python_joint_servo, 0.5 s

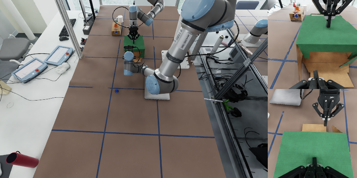R joints 36 -61 101 -71 124 -22, 428 -109 129, -3 34 -94, 100 7 0, 0. L joints -34 -125 -68 -168 -121 -4, 466 52 60, 4 -70 -71, -100 -7 0, 0. Camera 378 1109 1013, 2 -58 -82, -100 -4 -1
right.servo_j([0.632, -1.061, 1.764, -1.242, 2.156, -0.384])
right.gripper.move(0.000)
left.servo_j([-0.598, -2.182, -1.191, -2.940, -2.109, -0.073])
left.gripper.move(0.000)

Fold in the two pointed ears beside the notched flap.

left.servo_j([-0.656, -2.245, -1.078, -2.991, -2.166, -0.077])
